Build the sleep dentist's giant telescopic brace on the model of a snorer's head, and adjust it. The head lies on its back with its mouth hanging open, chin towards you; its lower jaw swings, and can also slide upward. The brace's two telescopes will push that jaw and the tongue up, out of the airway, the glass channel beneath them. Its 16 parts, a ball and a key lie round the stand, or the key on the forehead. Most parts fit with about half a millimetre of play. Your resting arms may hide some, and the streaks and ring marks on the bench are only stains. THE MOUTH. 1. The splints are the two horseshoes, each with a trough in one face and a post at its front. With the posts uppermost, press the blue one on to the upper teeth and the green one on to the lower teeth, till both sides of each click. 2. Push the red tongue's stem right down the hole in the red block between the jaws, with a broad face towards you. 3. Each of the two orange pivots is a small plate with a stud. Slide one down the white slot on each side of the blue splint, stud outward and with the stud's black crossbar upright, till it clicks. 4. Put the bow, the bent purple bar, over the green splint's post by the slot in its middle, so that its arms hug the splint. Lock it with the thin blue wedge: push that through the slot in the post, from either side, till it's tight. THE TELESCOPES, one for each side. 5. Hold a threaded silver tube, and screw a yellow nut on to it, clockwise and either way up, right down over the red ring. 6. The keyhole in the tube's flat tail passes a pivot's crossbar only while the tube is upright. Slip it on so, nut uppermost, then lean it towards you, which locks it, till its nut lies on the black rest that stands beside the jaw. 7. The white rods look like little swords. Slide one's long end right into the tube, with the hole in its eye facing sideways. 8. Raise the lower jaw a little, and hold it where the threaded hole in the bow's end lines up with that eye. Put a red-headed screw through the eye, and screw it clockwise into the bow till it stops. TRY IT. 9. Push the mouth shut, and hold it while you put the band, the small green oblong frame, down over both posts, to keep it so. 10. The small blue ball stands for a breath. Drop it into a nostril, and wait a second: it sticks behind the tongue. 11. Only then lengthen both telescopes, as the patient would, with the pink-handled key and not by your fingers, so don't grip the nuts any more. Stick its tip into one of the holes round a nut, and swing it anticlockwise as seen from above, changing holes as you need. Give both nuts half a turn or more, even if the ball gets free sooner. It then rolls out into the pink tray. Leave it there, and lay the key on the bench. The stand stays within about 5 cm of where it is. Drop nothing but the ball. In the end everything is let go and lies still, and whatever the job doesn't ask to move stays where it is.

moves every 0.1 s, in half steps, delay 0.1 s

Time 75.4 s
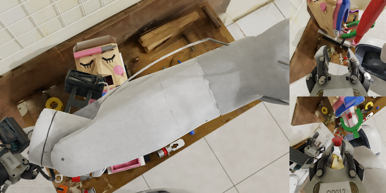C575 R469693282489598519597514481020e549612292 L447715285563555555568497426058e383626198

R528514525512480492490e509470498 L498528569491516496500
R530516536518476491490 L494516542494508499500
R536524539518472489490 L495504517e505514507
R536534535516470489490e503466494 Le501508492
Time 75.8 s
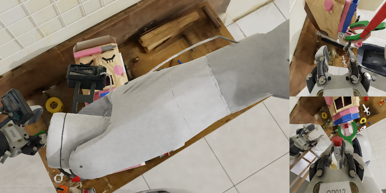C575 R474696288490596527599511498020e552609293 L447719295568556546561491421058e386632209

R538534536519470487490e496460491
R526520525512484490490 L498504498
R517522517509488494490 L499504496
R512526521511486496490e489486494 L499504496
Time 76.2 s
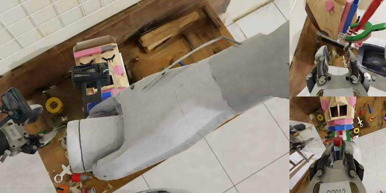C575 R479701294491593535599504516020e551604292 L447719295568556547561491421058e386633209

R519532516507488493490e484476489 L498502498
R515520517507490495490 L498502498
R508516514505494497490 L498502498
R503516507e478480486 L498502498
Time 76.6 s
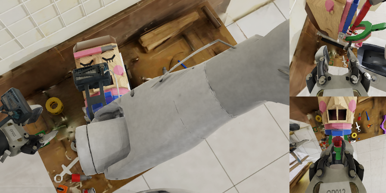C575 R481706296491592539597500524020e549602290 L447719295568556547561491421058e386633209

R499516504e469472480
R502510511
R502510511
R501512506e477482483
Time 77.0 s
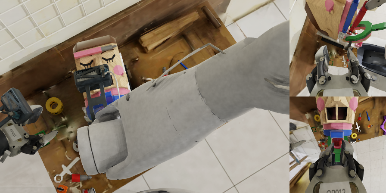C575 R482709297491592539597499524020e545599288 L447719295568556546561491421058e386633209

R499512504e471476478
R502502511
R502498509
R501498504
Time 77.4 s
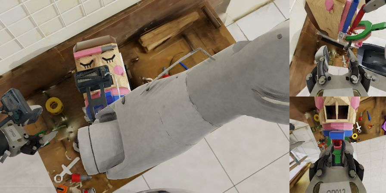C575 R481711297491592539597500524020e542597286 L447720295568556546561491421058e386633209

R501500504
R501500504
R501500504
R501500504
R501500504
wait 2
R502504498
R503508494501502496490
R503514494
R503518496e481500490
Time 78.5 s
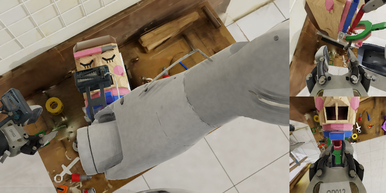C575 R481711297491591540597499523020e541597285 L447720295568556546561491421058e386633209

R505514497e485496491
R504504499
hold
hold
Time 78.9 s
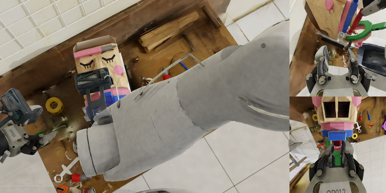C575 R481713297492591540597498523020e539598284 L447720295568556546561491421058e386633209

hold
R502514498
R502526498502500500490
R500530498
R500524498
R498518498
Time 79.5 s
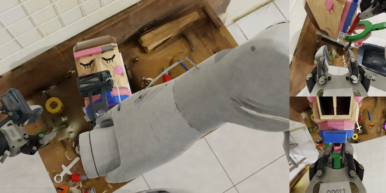C575 R482717297492591541597498523020e537600285 L447720295568556546561491421058e386633209

R498512498
R498512498
R498514498
R498516498
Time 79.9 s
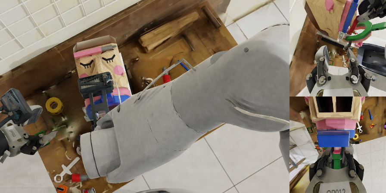C575 R482720297492591541597498523020e537602285 L447720295568556546561491421058e386633209

R498514498e504520509
R501512496e505518507
R504512491
R504512491
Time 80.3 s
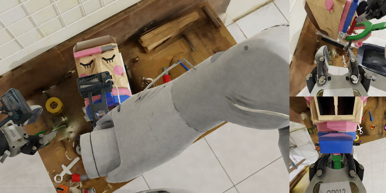C575 R481720298492590542597498524020e537604286 L447720295568556546561491421058e386633209

R504512491
R504512491
R504512491
R504512491
R504512491
R504512491
R504512491
R504512491
R504512491
R504512491
R504512491500502500490
R504512491504502501490
R504512491
R504512491
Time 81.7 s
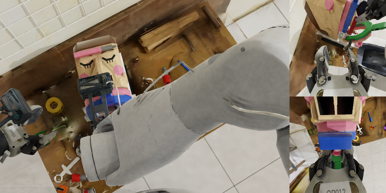C575 R481720298491589545597498523020e536604285 L447720295568556546561491421058e386633209

R504512491
R504512491
R504512491
R504512491
R504512491
R504512491
R504512491
R504512491
R504512491
R504512491
R504512491
R504514491500500500490
R504514491
R504514491
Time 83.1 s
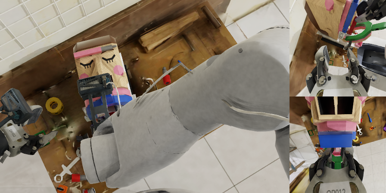C575 R481720298491588546597498523020e536604285 L447720295568556546561491421058e386633209

R504514491
R504514491
R504514491
R504514491
R504514491
R504514491
R504514491
R504514491
R504514491
R504514491
R504514491
R504514491
R504514491500502500490
R504514491
R504514491
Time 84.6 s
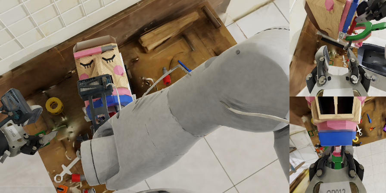C575 R481720298491588547597498522020e535605285 L447720295568556546561491421058e386633209

R504514491
R504514491
R504514491
R504514491
R504514491
R504514491
R504514491
R504514491
R504514491
R504514491
R504514491
R504514491
R504514491500502500490
R504514491504502501490
R504516491
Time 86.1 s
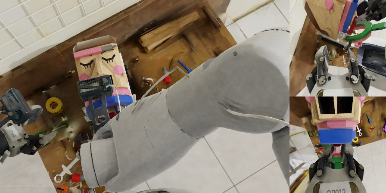C575 R481720298491586550598497521020e535605285 L447720295568556546561491421058e386633209

R504516491e505516507
R504514491e507514507
R504516491
R504516491
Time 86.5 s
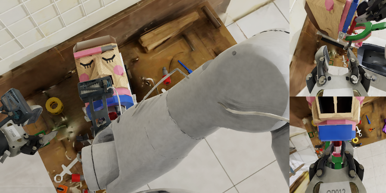C575 R481720298491586551598498521020e535606285 L447720295568556546561491421058e386633209

R504514491
R504514491
R504514491
R504514491
R504514491
R504514491
R504514491
R504514491
R504508491496500499514
R504502491496500499513
R498462487496500499509
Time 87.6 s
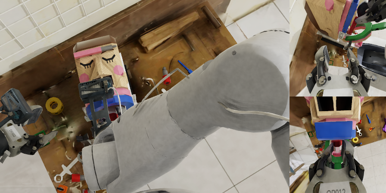C575 R482721297492587549598497521030e536605285 L447720295568556546561491421058e386633209

R488420486
R485438491
R491476496e508492501
R499498496
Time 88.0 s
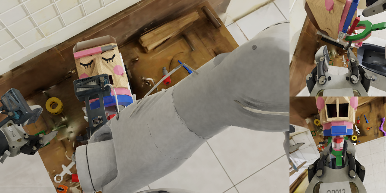C575 R481712296492587549598497521031e538600285 L447720295568556546561491421058e386633209

R497500495
R497500495
R497500495
R496498497
R496498497
R496500497
R496500497
R496500497
R496498497
R496498497
R498500498
R498500498
hold
R525502507500494500500 L496502497496490501470
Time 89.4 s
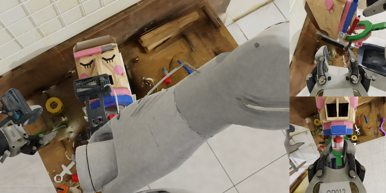C575 R481712296492587549598497521031e540600286 L447720295568556546561491421058e385633208

R554506518498486500500 L491504494489480502470
R563508520496488499500 L494504491489480502480
R562506526498492500500 L495502493490480500500
R562506530498492500500e540472503 L493502493488478500500
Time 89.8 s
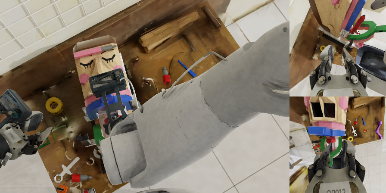C575 R490713299488587547596498529031e546598288 L445721294561561551571487430028e385631206

R558508529498492498500e533474500 L493502493489482502500
R557504533500492498500 L495502493489482502500
R561504536498494500500 L493504493490478500500
R557504533498496500500 L493502493490480500500
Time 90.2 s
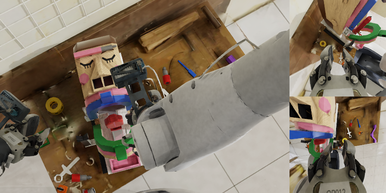C575 R503714306485588545593497536031e555593288 L442722293551566555582483445028e384630203

R557500535498496500500 L494504491489480502500
R559498535498494500500 L493504493489478502500
R557496535e553490502 L496504491490480500500
R531498518e534498502 L494508489487478502500
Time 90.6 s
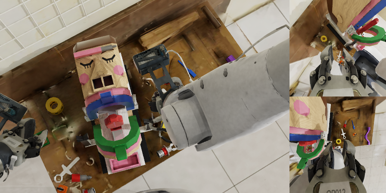C575 R514714313484589544592497539031e563590289 L441723291542571556589480459028e384630201

R509500504 L491514484484472501500
L494522479484470501500
L495526475483470503500
L500536465484470501500
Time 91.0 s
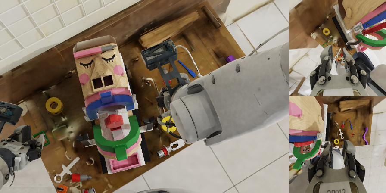C575 R515714314484589544592497539031e566590289 L437727288529578556596479480028e384630200

L507544461484470501500e509532494
L506554454484470501500e511538494
L509556453484470499500
L507558450482470501500
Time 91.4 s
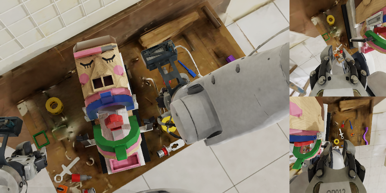C575 R515714314484589543592497539031e566590289 L437736280516584551598479504028e385636200

L505560452481470503500
L506558456484470501500
L506556456484468501500
L512550459483468503500
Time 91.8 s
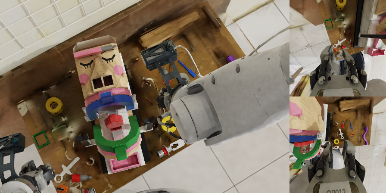C575 R515714314484589543592497539031e566590289 L437748270503591542594483529028e389643200

L517544464483470503500
L522538471484470501500
L521536475484470501500
L515522486492482501500
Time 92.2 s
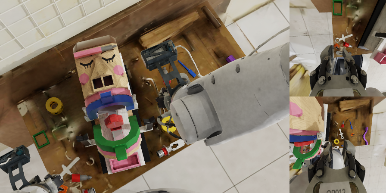C575 R515714314484589543592497539031e566590289 L439757262492596529584491553028e394653201

L514518488494484501500
L513520486489480502500
L519520487490480500500
L506510499496492501500
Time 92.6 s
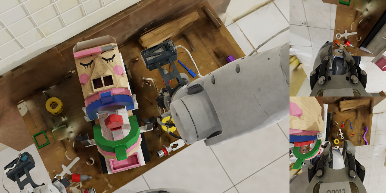C575 R515714314484589543592497539031e566590289 L442761259488597521576495565028e398657203

L507508497496494501500
L507510493494490501500
L509510494496492501500
L507510495496492501500
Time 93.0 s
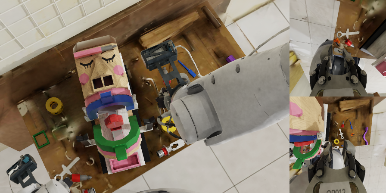C575 R515714314484589544592497539031e566590289 L443763258487598517572498569028e399658207

L509510494494490501500
L509510496496492501500
L506506499
L503504496e501496516
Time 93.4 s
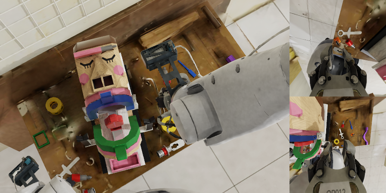C575 R515714314484589544592497539031e566590289 L444764257485598514568500573028e400658210

Le499494516
hold
hold
hold
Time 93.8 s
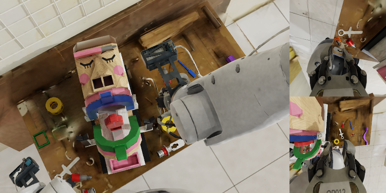C575 R515714314484589544592497539031e566590289 L444765256485598513568500573028e400658211

L499518504
L497532506
L493534505500502502500
L493522503e507494530
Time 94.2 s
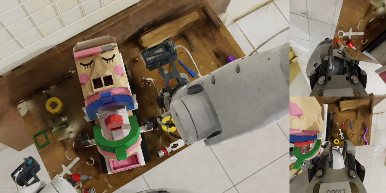C575 R515714314484589544592497539031e566590289 L444769257485598513568500573028e401659213

L495518503e504490533
L493516507
L495516503
L498514502
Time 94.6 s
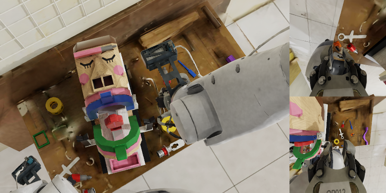C575 R515714314484589544592497539031e566590289 L443772258485598514569501573028e403658217

L498514502e506494521
L498514502e506494523
L495512503
L498506502
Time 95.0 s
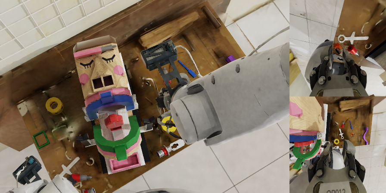C575 R515714314484589544592497539031e566590289 L443775258485598514569500573028e404658220

hold
hold
hold
L502500500500502500472
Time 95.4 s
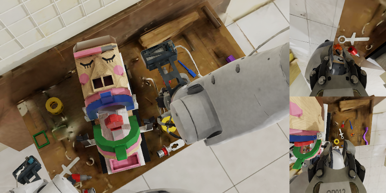C575 R515714314484589544592497539031e566590289 L442776258485598514569501573028e404658220

L502500500500502500472
L500500500500500500484
L500500498500500500487
L500500498500500500487
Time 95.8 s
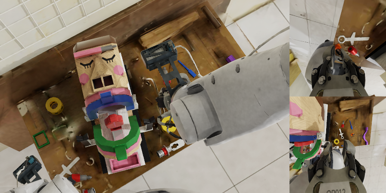C575 R515714314484589544592497539031e566590289 L442776258485598514569501572014e403657220

L500500500500500500487
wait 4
L505468495
L510434492498500498490
L513418505501496484490
L513416519503492472490
L507428526502490466490e453432491
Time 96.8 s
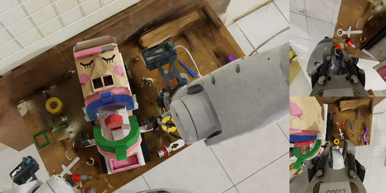C575 R515714314484589544592497539031e566590289 L445764257492599512568496573014e398652218

L507440530501490464490e461436493
L501450529500490467490
L501454529500490467490
L502454533502490466490
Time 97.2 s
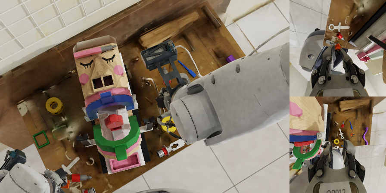C575 R515714314484589544592497539031e566590289 L448753262517598512560480578014e390641215

L499454538502488466490
L497458538502488466490
L499460540502488466490
L498462542500488467490
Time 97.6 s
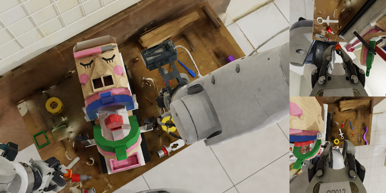C575 R515714314484589544592497539031e566590289 L450744268541590514547466581014e387636212

L498462544500490467490
L500464547502490466490
L500466545500488465490
L504470543500488465490
